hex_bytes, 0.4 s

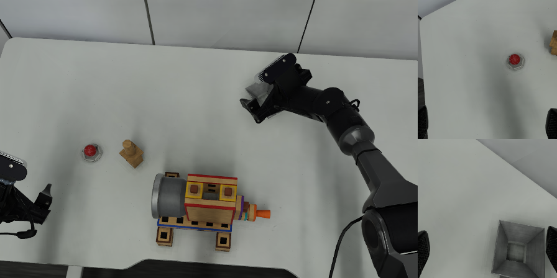R 117 792 469, -48 66 58, 75 -4 66, 99. L -333 687 226, -2 74 68, 88 33 -34, 98. Camera 943, 0 92 40, 100 0 0

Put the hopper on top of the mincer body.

68993792C75E7838ED0058047FF7FE800800800014
